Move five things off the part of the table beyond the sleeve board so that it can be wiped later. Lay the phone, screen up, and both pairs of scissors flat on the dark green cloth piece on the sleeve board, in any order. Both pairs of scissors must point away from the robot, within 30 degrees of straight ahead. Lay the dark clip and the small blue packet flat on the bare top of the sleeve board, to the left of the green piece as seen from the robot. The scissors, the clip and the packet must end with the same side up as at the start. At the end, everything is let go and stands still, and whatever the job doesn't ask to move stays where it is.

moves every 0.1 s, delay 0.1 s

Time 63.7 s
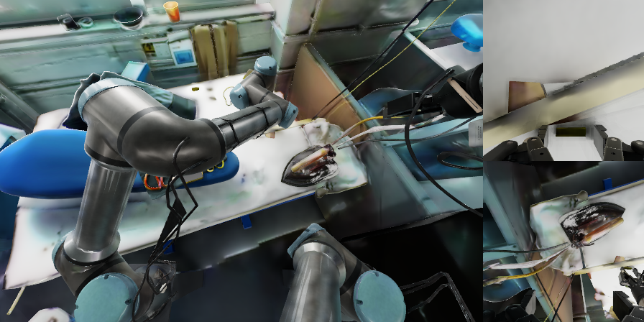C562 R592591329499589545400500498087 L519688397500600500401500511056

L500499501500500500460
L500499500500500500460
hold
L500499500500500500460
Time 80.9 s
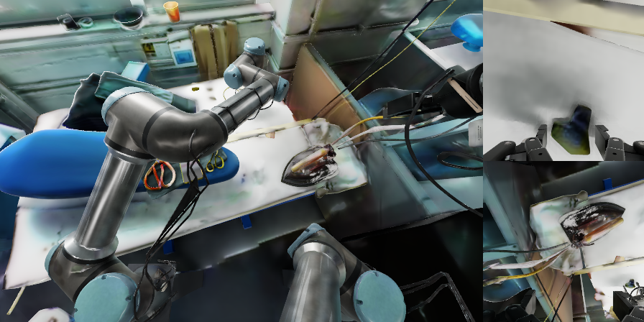C562 R592591329499589545400500498087 L510687422500600500409500459059

L500499500500499500460
hold
L500499500500500500460
L500499500500500500460
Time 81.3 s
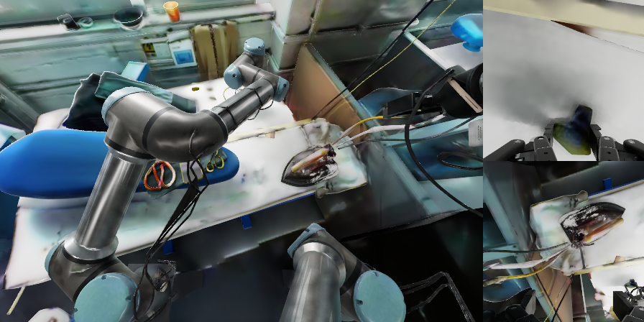C562 R592591329499589545400500498087 L509688422500600500409500458045

L500499500500500500460
hold
L500495500
L500491500
L500478501
L500466501
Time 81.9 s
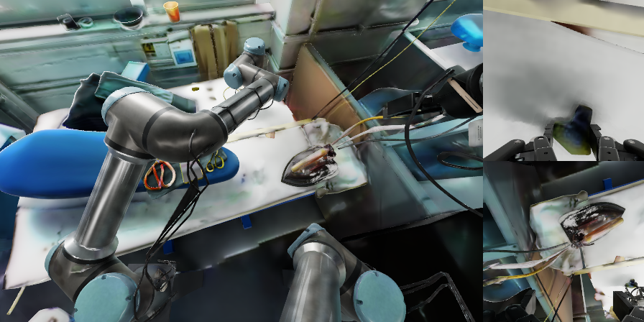C562 R592591329499589545400500498087 L509687422499600500409499458045

L494456496
L487450492
L474446483
L463445476
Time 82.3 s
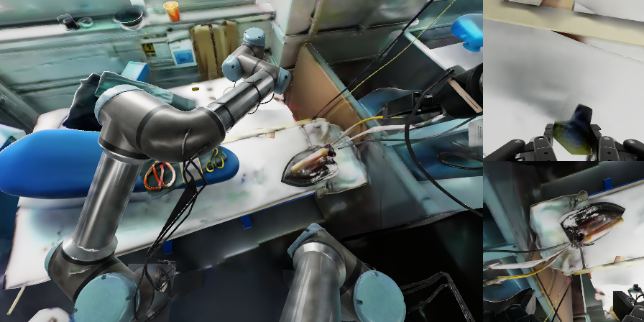C562 R592591329499589545400500498087 L508678421500600500409500458045

L454445471
L449444468
L447444466
L446445465
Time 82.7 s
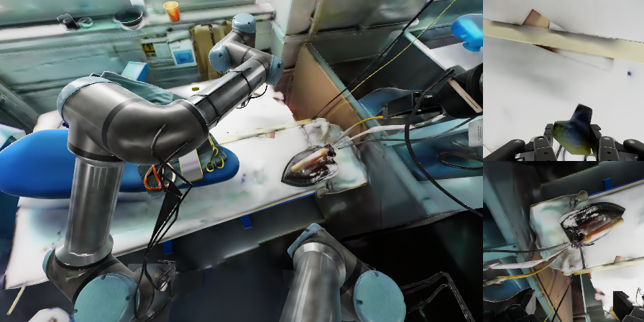C562 R592591329499589545400500498087 L498664415500600500409500458045

L451450468
L455456471
L465465477
L473473482
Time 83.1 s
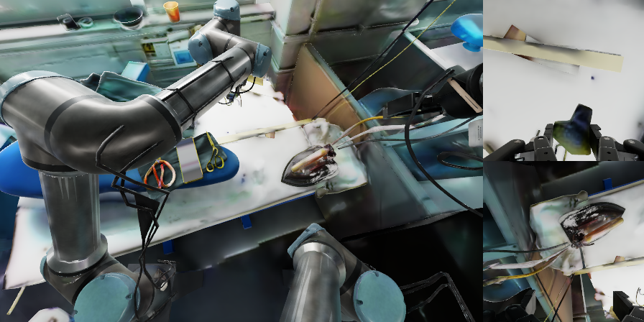C562 R592591329499589545400500498087 L487652407500600500409500458045

L482483488
L489490492
L494495495
L497498497
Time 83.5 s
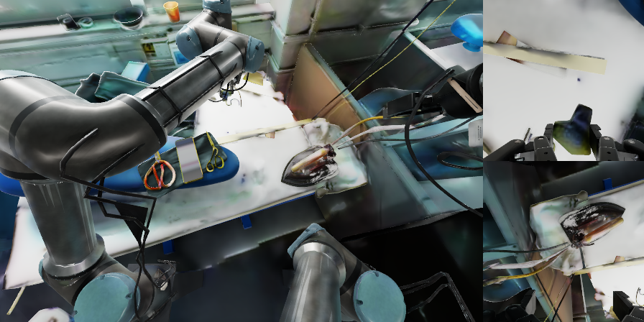C562 R592591329499589545400500498087 L482646404500600500409500458045

L498499498
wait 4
L491500500
L465498497
L426495489500498500490
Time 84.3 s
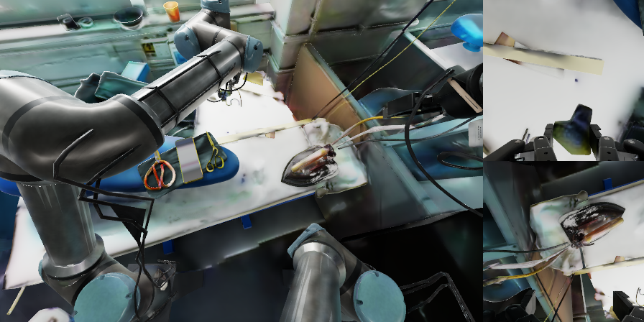C562 R592591329499589545400500498087 L480646403500600500409500458045

L382493477
L396494478
L368495462500497500490
L400497469
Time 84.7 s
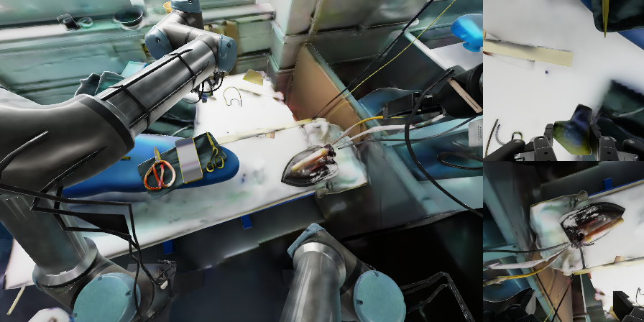C562 R592591329499589545400500498087 L458645399500600500410499457045

L373499449500496500490
L403500458500497500490
L377503434500496500490
L406503446
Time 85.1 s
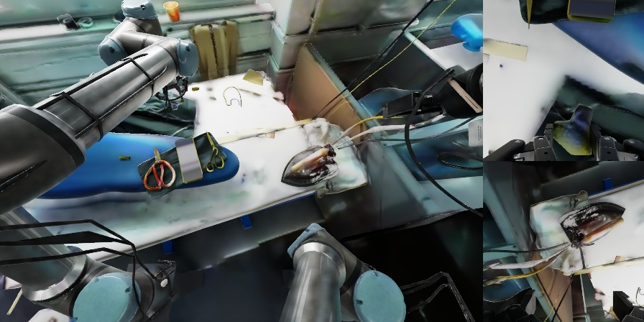C562 R592591329499589545400500498087 L431644389500600499411499455045

L386508422501497500490
L415507438
L401511415501497500490
L398515399500496500490
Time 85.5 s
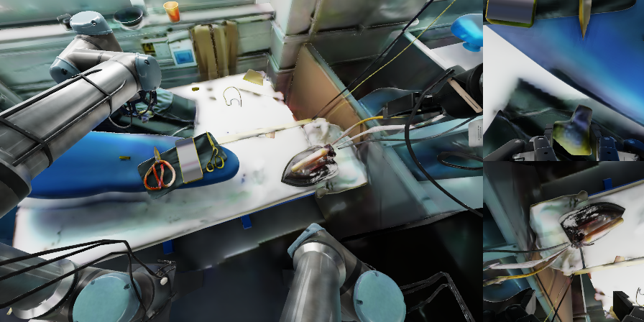C562 R592591329499589545400500498087 L406645372500600500412500452045

L419513415500497500490
L423516408500497500490
L436517415500497500490
L450515428
